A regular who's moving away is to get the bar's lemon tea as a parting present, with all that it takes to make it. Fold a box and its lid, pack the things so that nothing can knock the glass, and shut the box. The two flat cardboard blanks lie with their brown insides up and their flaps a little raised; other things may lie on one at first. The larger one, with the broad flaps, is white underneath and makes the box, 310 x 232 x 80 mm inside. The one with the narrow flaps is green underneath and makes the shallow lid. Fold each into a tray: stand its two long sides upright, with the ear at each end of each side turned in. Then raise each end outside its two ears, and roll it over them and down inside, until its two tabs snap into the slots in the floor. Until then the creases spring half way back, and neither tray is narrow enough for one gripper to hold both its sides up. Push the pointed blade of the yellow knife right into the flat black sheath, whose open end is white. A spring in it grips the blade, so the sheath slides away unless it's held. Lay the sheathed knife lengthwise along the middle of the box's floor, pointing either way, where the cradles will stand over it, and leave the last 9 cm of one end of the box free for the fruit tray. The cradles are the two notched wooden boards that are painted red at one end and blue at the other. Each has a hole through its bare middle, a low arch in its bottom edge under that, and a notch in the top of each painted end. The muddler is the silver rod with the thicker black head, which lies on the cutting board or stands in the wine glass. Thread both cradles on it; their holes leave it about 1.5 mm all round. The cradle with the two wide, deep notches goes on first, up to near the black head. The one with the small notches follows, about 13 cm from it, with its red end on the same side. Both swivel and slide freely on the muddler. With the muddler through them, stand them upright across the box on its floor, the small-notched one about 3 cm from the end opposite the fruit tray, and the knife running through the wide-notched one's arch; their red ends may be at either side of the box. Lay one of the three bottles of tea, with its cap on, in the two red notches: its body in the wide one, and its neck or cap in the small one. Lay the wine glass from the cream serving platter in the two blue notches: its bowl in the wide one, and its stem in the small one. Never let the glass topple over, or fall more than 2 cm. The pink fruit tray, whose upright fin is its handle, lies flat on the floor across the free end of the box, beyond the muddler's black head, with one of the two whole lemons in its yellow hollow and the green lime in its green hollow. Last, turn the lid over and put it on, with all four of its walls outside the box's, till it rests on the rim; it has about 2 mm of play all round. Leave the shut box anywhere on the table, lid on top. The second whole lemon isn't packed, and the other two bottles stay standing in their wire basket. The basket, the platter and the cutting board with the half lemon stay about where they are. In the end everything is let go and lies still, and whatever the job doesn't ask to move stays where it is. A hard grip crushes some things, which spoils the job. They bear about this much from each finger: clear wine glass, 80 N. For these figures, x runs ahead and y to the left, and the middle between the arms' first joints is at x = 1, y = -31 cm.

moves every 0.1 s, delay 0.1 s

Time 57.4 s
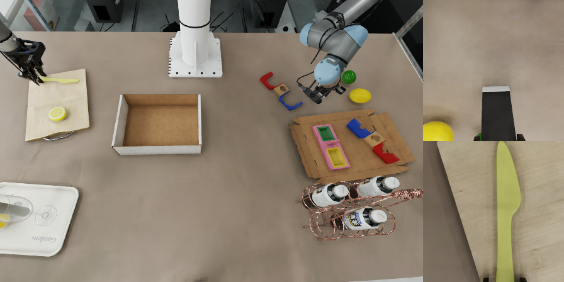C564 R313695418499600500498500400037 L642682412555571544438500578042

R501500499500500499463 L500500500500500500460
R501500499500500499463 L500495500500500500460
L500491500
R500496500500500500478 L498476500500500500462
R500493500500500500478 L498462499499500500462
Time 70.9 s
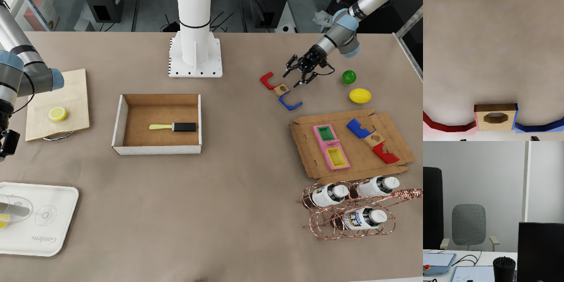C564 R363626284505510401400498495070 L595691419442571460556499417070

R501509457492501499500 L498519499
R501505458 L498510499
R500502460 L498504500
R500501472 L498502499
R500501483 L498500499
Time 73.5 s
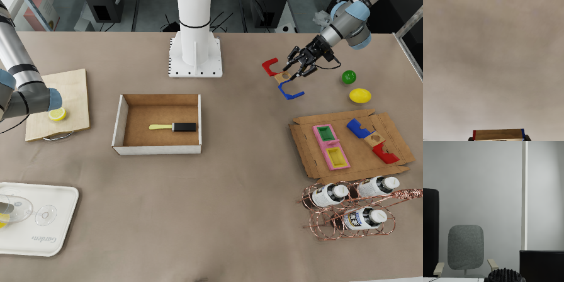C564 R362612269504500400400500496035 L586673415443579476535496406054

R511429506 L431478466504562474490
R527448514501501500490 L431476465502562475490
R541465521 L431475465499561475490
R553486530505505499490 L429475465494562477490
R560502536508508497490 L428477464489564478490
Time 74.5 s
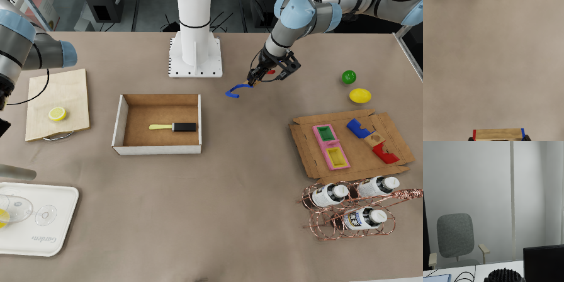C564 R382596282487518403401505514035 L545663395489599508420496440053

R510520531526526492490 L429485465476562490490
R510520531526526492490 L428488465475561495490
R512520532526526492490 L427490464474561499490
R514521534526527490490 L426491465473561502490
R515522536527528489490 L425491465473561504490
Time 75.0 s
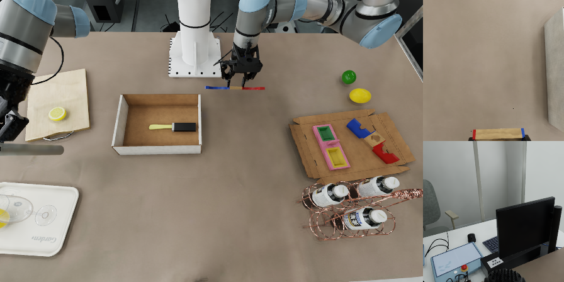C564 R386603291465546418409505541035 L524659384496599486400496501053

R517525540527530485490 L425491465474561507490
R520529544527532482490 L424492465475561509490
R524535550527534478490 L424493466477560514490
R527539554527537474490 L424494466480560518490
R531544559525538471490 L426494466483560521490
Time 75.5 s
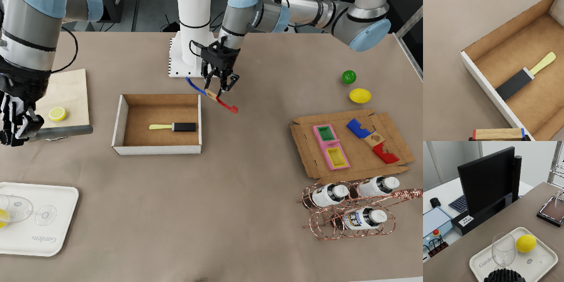C564 R391611303454572448427503568035 L502657374473592471421496562053

R533547562524539469490 L428494467485560523490
R537554567522539468490 L433494469487556522490
R540559571520538467490 L438495472488552521490
R542565573516535468490 L450498477490543518490
R542569575512532470490 L459502481491535514490
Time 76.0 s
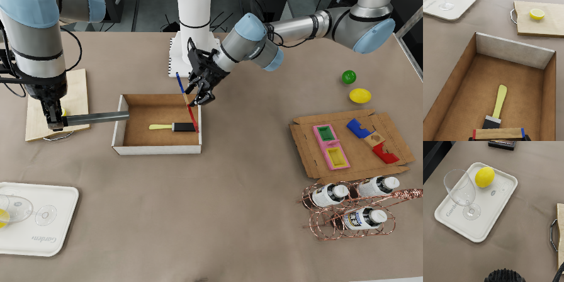C564 R402628324471595487465502594035 L479656364437577488475496597053

R543572576509527474490 L471515486493525510490
R542573575506523478490 L480527490495518507490
R540574573504518483490 L489540495497509504490
R538574571503514486490 L496550498499503501490
R534570564502510490490 L499555500
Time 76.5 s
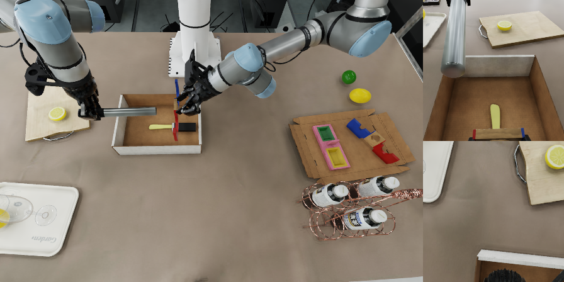C564 R413648344492600498489501599035 L473661360430571498496499600053

R530567557501507492490 L499558502
R522563541501505495490 L499553502
R515562527500503497490 L498547502
R507560513 L498533502
R502559504 L497521502
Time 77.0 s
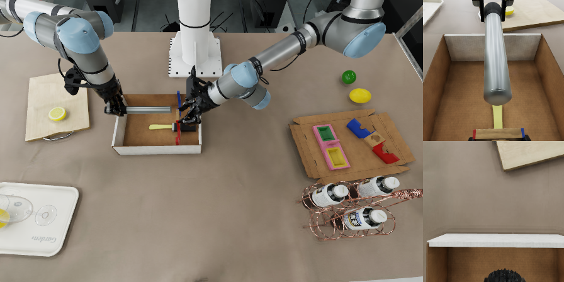C564 R421668359500600500496500600035 L473677360430571497496499600053

R500553500 L497512501
R499549499 L497506501
R499535499 L497503501
R500524500 L497501501
R500514500 L498500501
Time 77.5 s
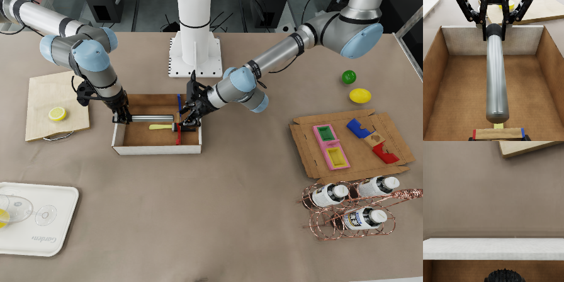C564 R421682359500600500497500600035 L473681361430571497496499600053

R500508500
R500505500
R500504500
R501503500
hold
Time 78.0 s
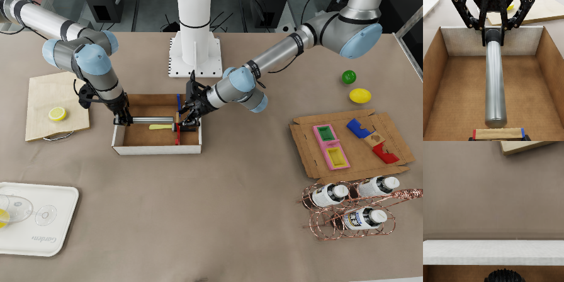C564 R421685359500600500497500600035 L472682361430571497496500600053

hold
hold
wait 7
R499499500500499500490 L498500498
L496500497
R500499499 L494500497
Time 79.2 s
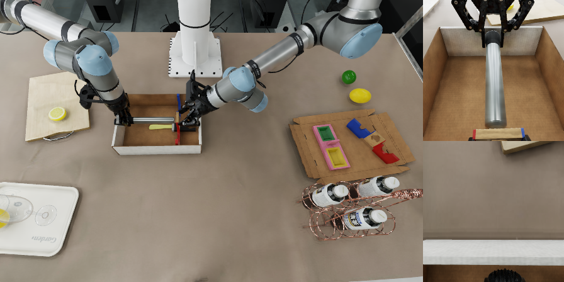C564 R422685359500600500497500600035 L472681361430571497496499600053

L492499497
R500500499 L489499498
R501500500 L487499499
R503500500 L485499499
R504500500 L484499500
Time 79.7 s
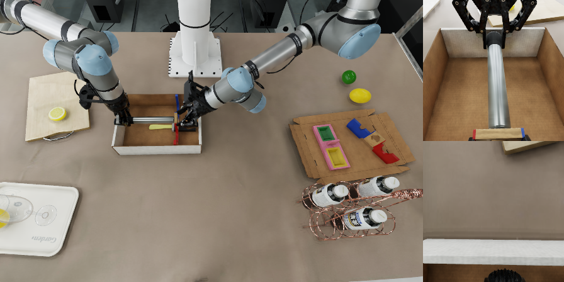C564 R422685359500600500496500600035 L471681360430571497496500600053

R509500500 L483500501
R514500501 L481499501
R520501502 L480500501
R524502502 L480500501
R526502502 L480500500
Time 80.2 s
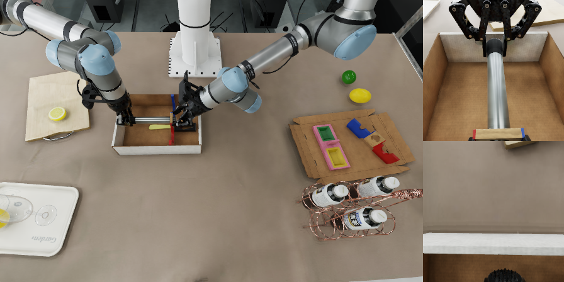C564 R424684359500600500496500600035 L466681360430571497496500600053

R527502502 L479500500
R527502502 L479501500
R527502502 L479501501
R526502502 L479501501
R526502502 L480501501
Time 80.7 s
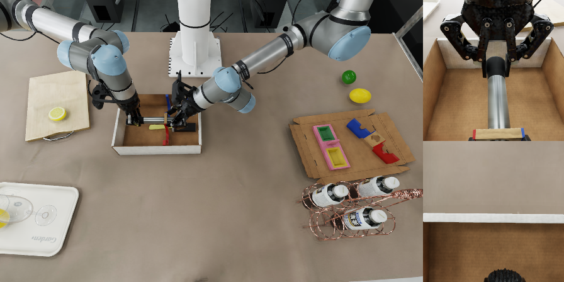C564 R433685359500600500496500600035 L460681359430571497496500600053

R523503502 L479501501
R521504502 L479502501
R518504502 L479503501
R516505502 L479504501
R511504502 L484503501
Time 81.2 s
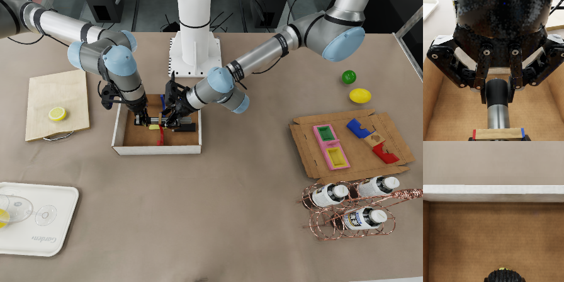C564 R439685359500600500496500600035 L455682359430571497496500600053

R507504502 L488502501
R504503502 L492501502
R502502501 L495500502
R502502501 L496500502
R501501501 L497500502
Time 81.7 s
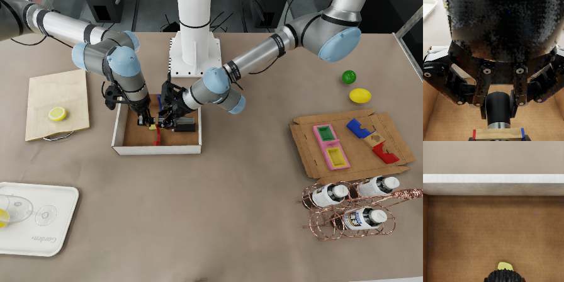C564 R441686359500600500496500600035 L452683359430571497496500600053

L497500501
L498500501
hold
hold
hold
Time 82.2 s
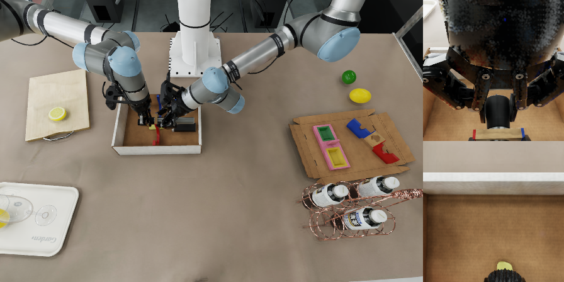C564 R441686360500600500496500600035 L452683360430571497496500600053

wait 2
L503497500500500500517
L506493500500500500517
L517482501500500500517
L529472501500500500517
L535463500500500500516
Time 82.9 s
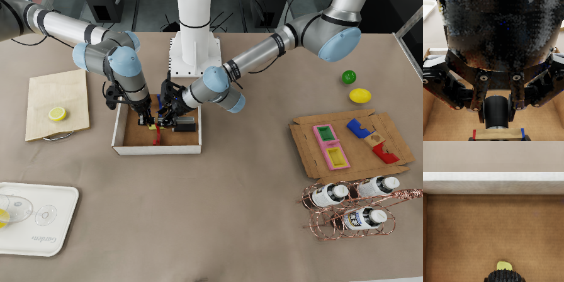C564 R441686360500600500496500600035 L453681360430571497496500600061

L539459500
L533460499
L527463499
L527473499
L528482498500498500500
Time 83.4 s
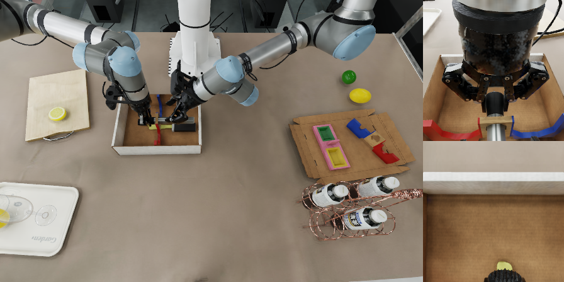C564 R441686360500600500496500600035 L462670360430571497496500600070

L531490498
L534495498500497499500
L536498498500497499500
L538499499500497499500
L547500498500496499500
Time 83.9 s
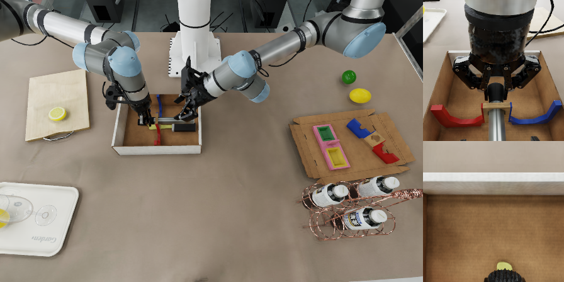C564 R441686360500600500496500600035 L472666360430571496494500600070

L556500498500496499500
L577499498500494498500
L595498498500493498500
L608498498500492497500
L615497499500492497500
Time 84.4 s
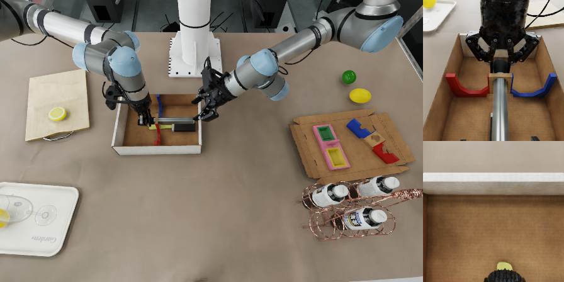C564 R441686360500600500496500600035 L490667360431572493489500599070

L616497499500492497500
L616497499500492498500
L615497499501492498500
L614497499501492498500
L614497500501492498500
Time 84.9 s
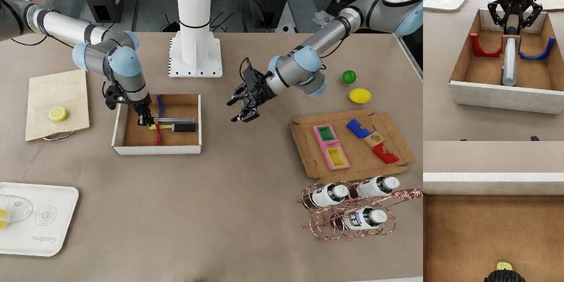C564 R441686360500600500496500600035 L524666359434574487481500598070

L614497500501492498500
L613497500501492498500
L613497500501492497500
L613497500500492497500
L614498500500492497500
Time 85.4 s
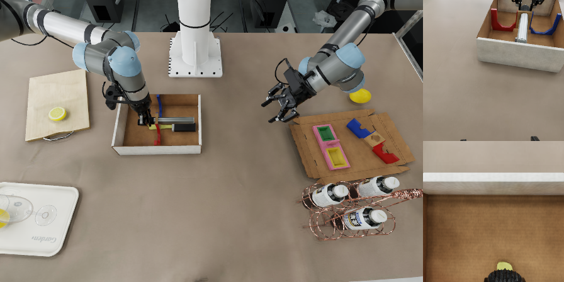C564 R441686360500600500496500600035 L561666359437576482472500596070

L615499500501492498500
L615499500501492498500
L615499501501491498500
L614499501501491498500
L614499501501491498500
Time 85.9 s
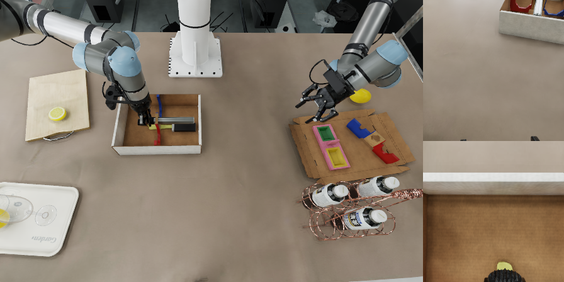C564 R441686360500600500496500600035 L595665358441577478464500593070

L614499501501492498500
L614499501501492498500
L614499501501492497500
L614499502501492497500
L614499502501492497500
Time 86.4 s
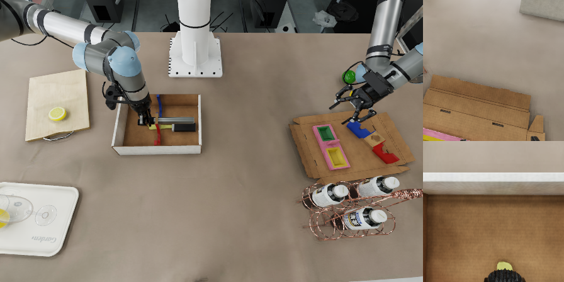C564 R441686360500600500496500600035 L629665358445579473457500590070

L614500502502492498500
L614500502502492498500
L613499501502492498500
L612499501501492498500
L606499501501492498500
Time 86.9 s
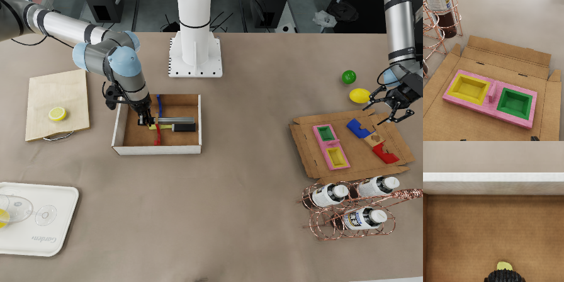C564 R441686360500600500496500600035 L659666358449581471450500587070

L600499502501493499500
L582499502501494499500
L567498502501495499500
L542498501500497500500
L522499501
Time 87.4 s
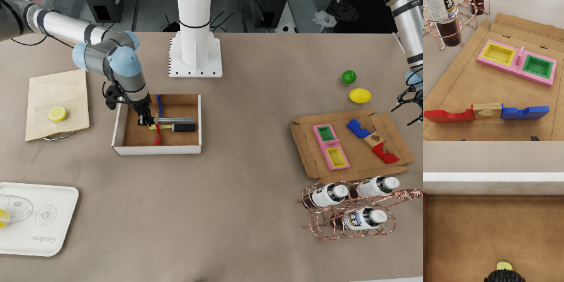C564 R441686360500600500496500600035 L689665358453582468444500583070

L510499501
L503499500
hold
hold
hold
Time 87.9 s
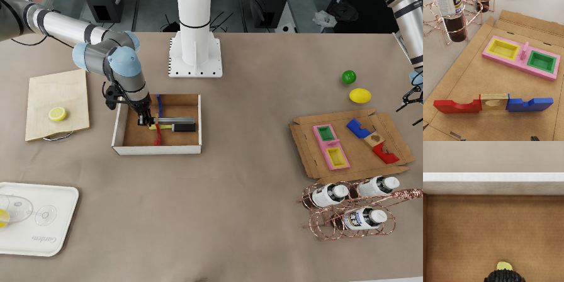C564 R441686360500600500496500600035 L691665358452582468443500582070

L485513489
L469527478
L457542470
L450552465
L457548471
L467542479
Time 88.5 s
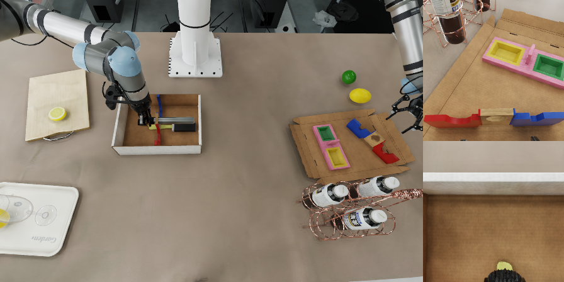C564 R441686360500600500496500600035 L682674351453582468443500582070

L480529488
L490518495
L495510498
L498506500
L499503500
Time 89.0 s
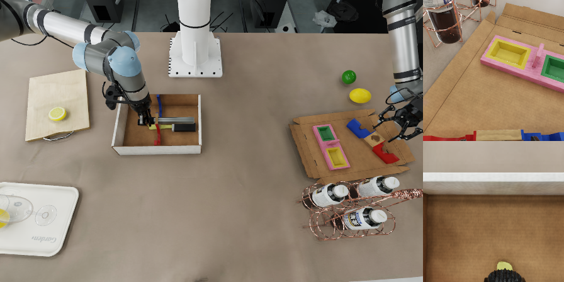C564 R441686360500600500496500600035 L676682347452582467443500582070

L499502500
hold
hold
hold
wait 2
R500501500 L500500500500500500460
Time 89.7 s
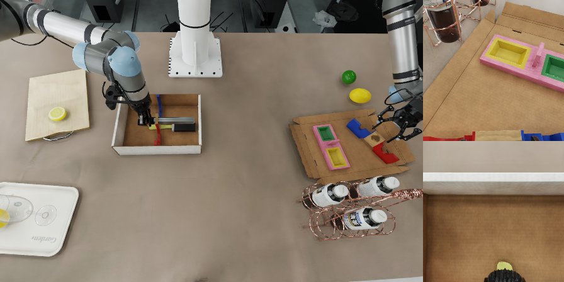C564 R441686360500600500496500600035 L676683347452582468443500582070

L500500500500500500460
L500500500500500500460
hold
L500496500500500500460
L500492500500500500460
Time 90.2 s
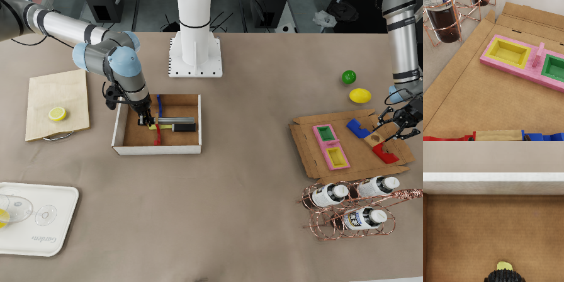C564 R441686360500600500496500600035 L676683347452582468443500582054

L500474500500500500460
L501458501500500500460
L494442501
L488432502500501500490
L467440503500503500490
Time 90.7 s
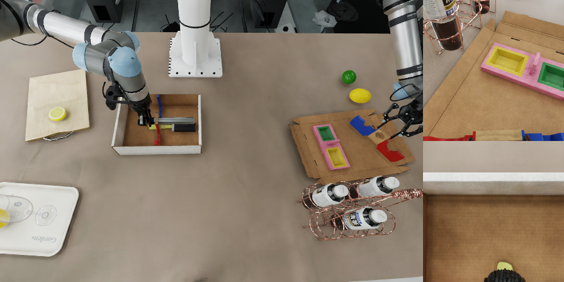C564 R441686360500600500496500600035 L675674347453582468443500582054

L450452505500505500490
L431470506500506500490
L418484507500507500490
L404492508500508500490
L395495509500509500490
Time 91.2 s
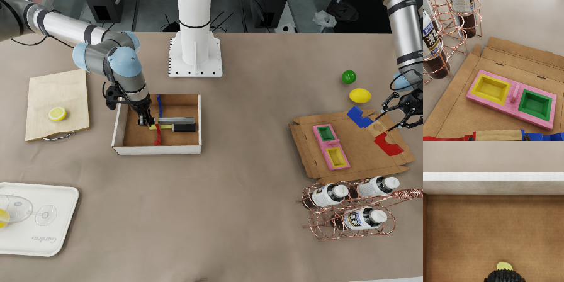C564 R441686360500600500496500600035 L659661348451582470447500585054

L391495509500509500490
L389495510500510500490
L390495510500510500490
L390495510500510500490
L391495510500509500490
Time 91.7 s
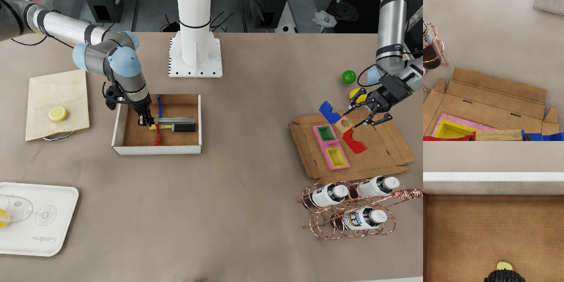C564 R441686360500600500496500600035 L624660351448582476457500590054

L391495509500509500490
L391495509500509500490
L391495509500509500490
R500499500 L391495509500510500490
L391495509500510500490
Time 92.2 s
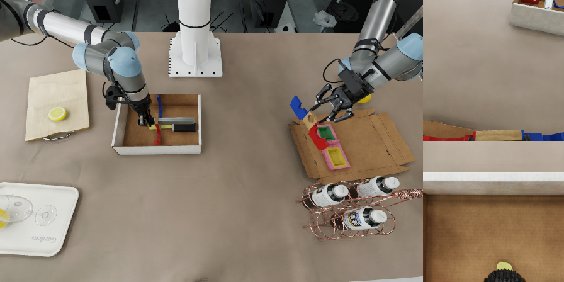C564 R441686360500600500496500600035 L594659353446582480465500594054

R500496500 L391496509500510500490
R500493500 L391496509500510500490
R500492499 L391497509500510500490
R500491499 L391497509500510500490
R500491499 L391497509500509500490
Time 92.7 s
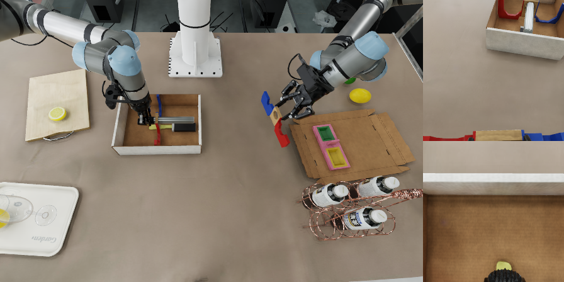C564 R441685360500600500496500600035 L562658356445582486475499597054

R500491499 L391497509500509500490
R500492499 L390497509500509500490
R500492499 L390497509500510500490
R500492499 L391498509499510500490
R500492499 L393499509500510500490
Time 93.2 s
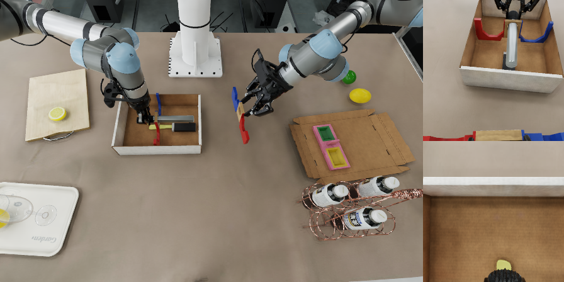C564 R441683360500600500496500600035 L529657358444582491484499599054

R500492499 L399499508500509500490
R500493498 L405499508500508500490
R501496498 L422501506500507500490
R501498499 L436503505500505500490
L455511504500504500490
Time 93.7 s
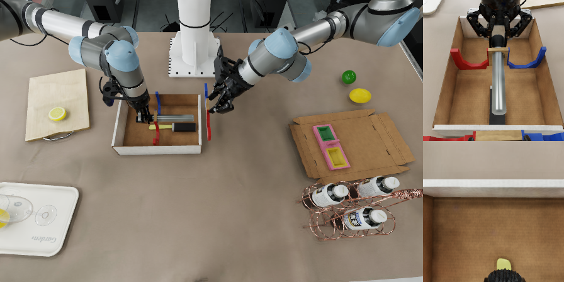C564 R441681360500600500496500600035 L500657361443582496493499600054

L469518503
L484530501
L494539501
L499543500
L502544500
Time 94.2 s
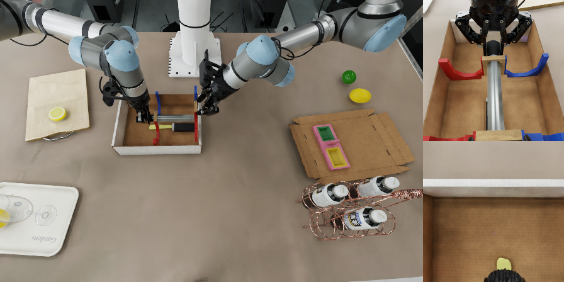C564 R441681360500600500496500600035 L491663361443582498496499600054

L502541500
L501538500
L501528500
L500519500
L500511500
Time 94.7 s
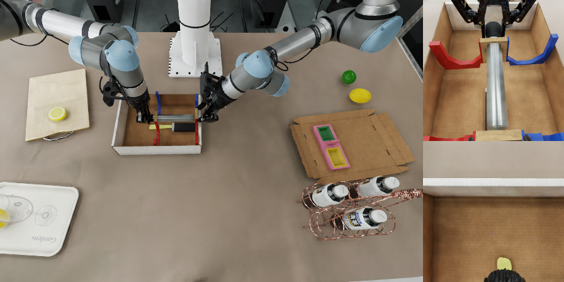C564 R441681360500600500496500600035 L491675361443582498496499600054

L500505500
L499503500
hold
hold
hold
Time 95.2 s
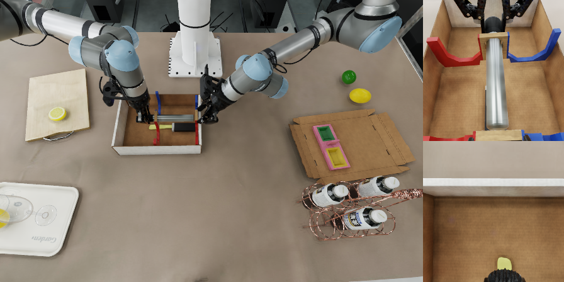C564 R441681360500600500496500600035 L491677361443582498496499600054

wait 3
R499500499
R498500499500499501490
R498500498 L499499500
R499500498 L498499499
R501500499 L496499499
R503500499 L493500499
R503500500 L492500499
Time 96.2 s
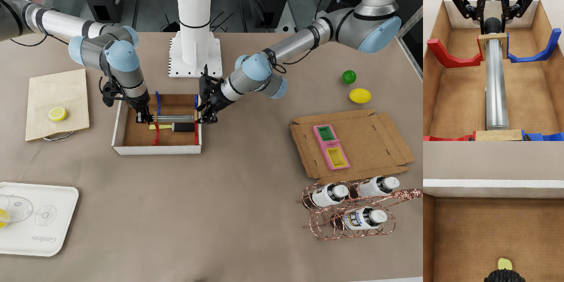C564 R441681359500600500495500600035 L490676361443582498496500600054

R504500500 L491501500
R504501500 L491501500
R505500501 L490500500
R505501501 L490501500
R505503501 L491502500
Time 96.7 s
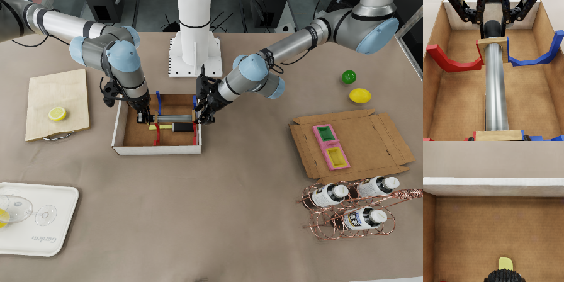C564 R442681359499600500495500600035 L488677361443582498496500600054

R505507501 L492506500
R504511501 L494510500
R503515501 L497515500
R502518502 L498517500
R502515502 L499514500
